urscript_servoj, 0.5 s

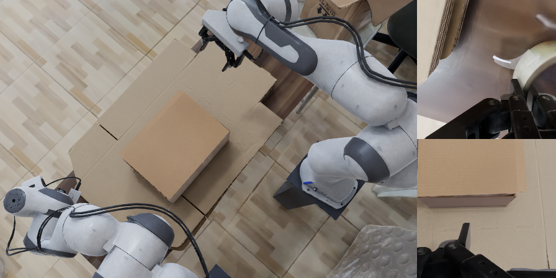R joints -43 -17 31 -123 40 103 65, 497 -250 380, 10 49 -87, 99 -4 9, 88. L joints -9 39 22 -104 -22 140 4, 637 430 34, 1 1 -100, -34 94 0, 8. Camera 180 131 1375, 16 -18 -97, -75 -66 0
servoj([-0.7432, -0.2953, 0.5379, -2.1551, 0.6903, 1.8022, 1.1427]) # right
rq_move(0) # right
servoj([-0.1624, 0.6841, 0.3788, -1.8210, -0.3885, 2.4479, 0.0695]) # left
rq_move(232) # left

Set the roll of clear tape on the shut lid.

servoj([-0.7432, -0.2963, 0.5379, -2.1560, 0.6903, 1.8022, 1.1429]) # right
rq_move(1) # right
servoj([-0.2469, 0.5054, 0.4592, -1.8665, -0.3105, 2.3096, 0.0050]) # left
rq_move(254) # left
